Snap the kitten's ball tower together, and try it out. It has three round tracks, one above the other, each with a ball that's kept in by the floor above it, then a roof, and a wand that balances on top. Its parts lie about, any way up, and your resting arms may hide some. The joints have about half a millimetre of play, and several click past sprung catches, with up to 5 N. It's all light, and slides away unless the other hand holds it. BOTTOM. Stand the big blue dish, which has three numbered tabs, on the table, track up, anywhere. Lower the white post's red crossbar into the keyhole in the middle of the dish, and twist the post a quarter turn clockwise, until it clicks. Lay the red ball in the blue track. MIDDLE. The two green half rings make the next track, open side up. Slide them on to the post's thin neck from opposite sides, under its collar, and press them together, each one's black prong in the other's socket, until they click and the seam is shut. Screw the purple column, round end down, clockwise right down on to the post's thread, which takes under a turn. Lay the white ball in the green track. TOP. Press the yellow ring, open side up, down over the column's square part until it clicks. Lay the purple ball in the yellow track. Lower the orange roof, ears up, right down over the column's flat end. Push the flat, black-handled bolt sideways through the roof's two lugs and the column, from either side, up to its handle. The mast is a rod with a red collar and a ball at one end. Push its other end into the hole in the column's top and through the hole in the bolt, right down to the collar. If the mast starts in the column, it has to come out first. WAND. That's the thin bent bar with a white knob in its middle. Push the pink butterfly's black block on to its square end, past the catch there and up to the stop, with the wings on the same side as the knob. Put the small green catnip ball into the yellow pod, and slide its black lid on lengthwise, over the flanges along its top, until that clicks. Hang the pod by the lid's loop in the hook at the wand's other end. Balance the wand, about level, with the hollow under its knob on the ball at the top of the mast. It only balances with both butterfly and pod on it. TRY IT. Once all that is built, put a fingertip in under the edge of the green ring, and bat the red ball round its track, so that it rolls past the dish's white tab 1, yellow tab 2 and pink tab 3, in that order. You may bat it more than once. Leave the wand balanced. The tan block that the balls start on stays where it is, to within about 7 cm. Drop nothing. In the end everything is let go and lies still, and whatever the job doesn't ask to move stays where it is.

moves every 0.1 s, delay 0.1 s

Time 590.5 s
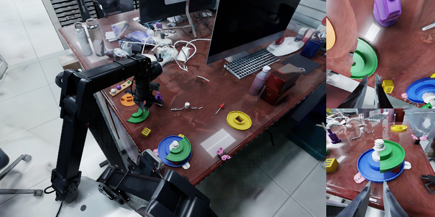C550 R496655320561537570574507433024 L478649379498600501590502457016

R501498500 L508499499500500497500
R501498500 L508508500500500497500
R501498500 L507515500499500496500
R501498500 L508518501500500496500
R501498500 L509515502500500496500
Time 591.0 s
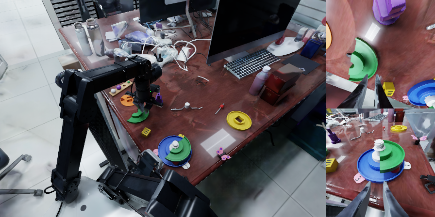C550 R496655320561537570574507433024 L478653379498600501590502457016

R501498500 L510512502500500496500
L509510501500500496500
L509510500500500497500
L509509500499500497500
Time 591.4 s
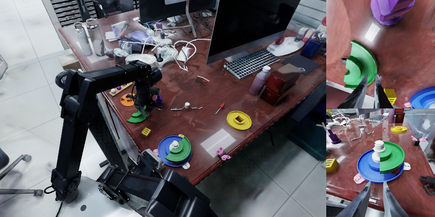C550 R497655320561536571574506433024 L478657379498600501590502457016

L508509500499500497500
L507509500500500496500
L508506500500500496500
L509504500500500496500
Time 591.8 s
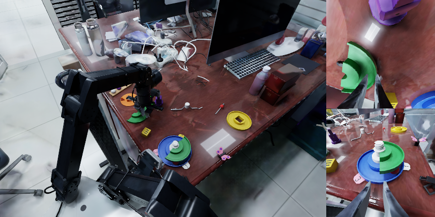C550 R497655320561536571574506433024 L478659379498600501590502457016

L509504500499500497500
L509504500499500497500
L508504500499500497500
L508504500500500497500
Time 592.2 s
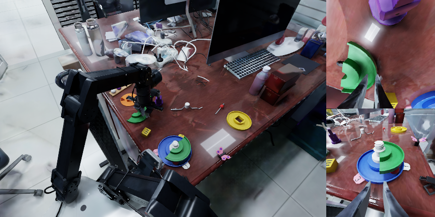C550 R497655320561536571574506433024 L478659379498600501590502457016

L508504500500500497500
L508504501500500497500
L508504500499500496500
L508504500499500496500
L508504500500500497500
L509504500500500497500
L508504500500500497500
L508504501500500497500
L508504501500500497500
L508504501500500497500
L508504501500500497500
L508504501500500497500
L508504501500500497500
L508504501500500497484
L507504501500500497484
L505504501500500498494
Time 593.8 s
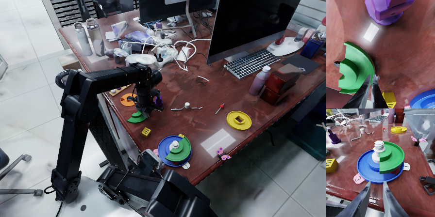C550 R497655320561536571574506433024 L479659379500600501590500457000

L503503502
L503504502
L503504501
L503503501
L503503502
L503504501
L503504501
L503504502
L503503502
L503503501
L503504501
L503503502500500499517
L503503501500500499517
L504503501500500498512
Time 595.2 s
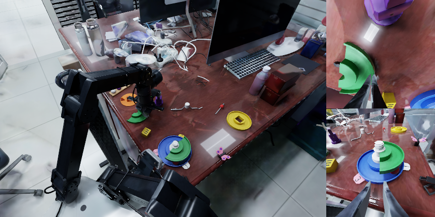C550 R497655320561536571574506433024 L478659380498600501590502457014

L507504500499500497500
L508504500499500497500
L508504500499500497500
L507504500499500497500
L506479499
L504455498499500498500
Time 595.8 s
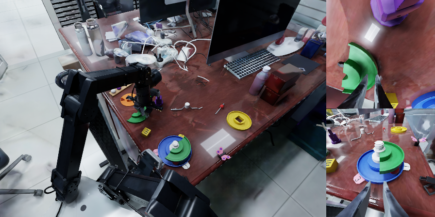C550 R497655320561536571574506433024 L478658380498600501590502458015

L505463497
L505486495499500497500
L505500496499500497500
L506499497499500497500
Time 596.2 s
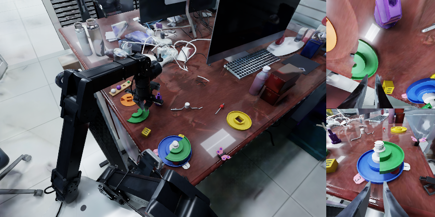C550 R497655320561536571574506433024 L478650380498600501590502457015

L508496499500500497500
L507496499500500497500
L507497498500500497500
L506497498499500497500
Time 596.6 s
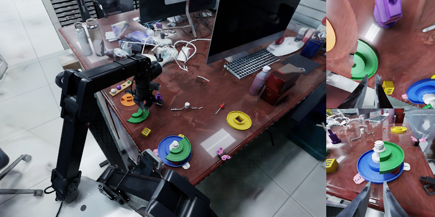C550 R497655320561536571574506433024 L478649380498600501590502457015

L506497498499500497500
L506497498499500497500
L506498498500500497500
L506498498500500497500
L505498499
L505497499
L505497499
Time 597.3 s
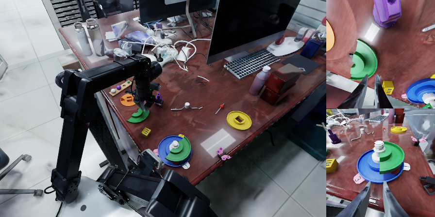C550 R497655320561536571574506433024 L478649380498600501590502457015

L505497499
L505497499
L505497499
L505497499
L505497499
L504497499
L504497500
L504497500
L504497500
L503498499
L503498499
L503498500
L504507499
L504514499
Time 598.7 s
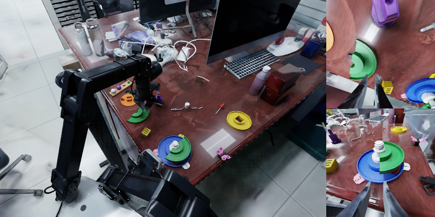C550 R497655320561536571574506433024 L479650380499600501590501457015

L505516500
L505513501500499498500
L505512500
L504512499
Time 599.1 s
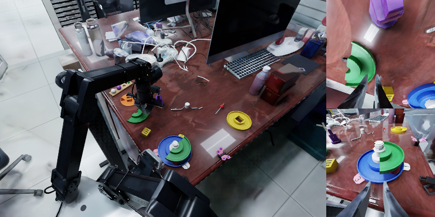C550 R497655320561536571574506433024 L479655380500600501591501458015

L503510499
L504509499
L504510499
L504510500
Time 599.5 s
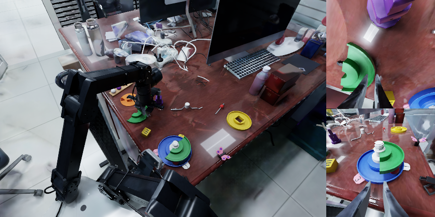C550 R497655320561536571574506433024 L479658380500600501591501458015

L503507499
L503503499
L503502499
L503501499
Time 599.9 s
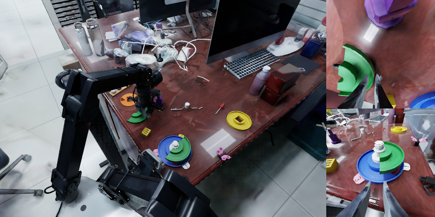C550 R497655320561536571574506433024 L479659379500600501591500458015

L503501499
L503501499
L503501499
L503501499
L502501499
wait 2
L500501500500499500484
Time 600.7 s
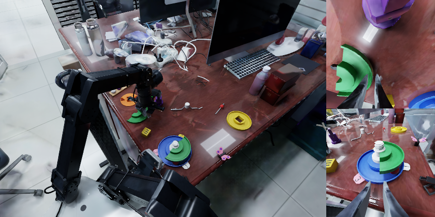C550 R497655320561536571574506433024 L480659379501600501591500458015

L500501500500499500484
L500501500499500500494
hold
hold
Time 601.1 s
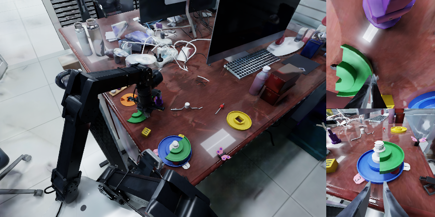C550 R497655320561536571574506433024 L480660379501600501591500458003

hold
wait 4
R503489499490504503500 L501485495
R505478498480507505500 L502469492
R510473497473507509500 L502466488501515500498
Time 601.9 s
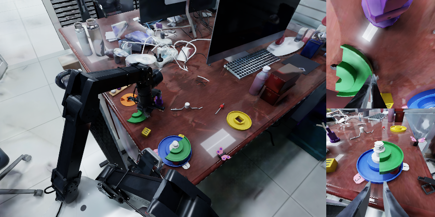C550 R496651320562545565572502430024 L480656378501600498591499458003

R515476495470505510500 L503470485502529500498
R517479493468499515500 L503479484502540500498
R518479492468494520500 L503483484502546500498
R518481494472484526476 L503485484502551500498
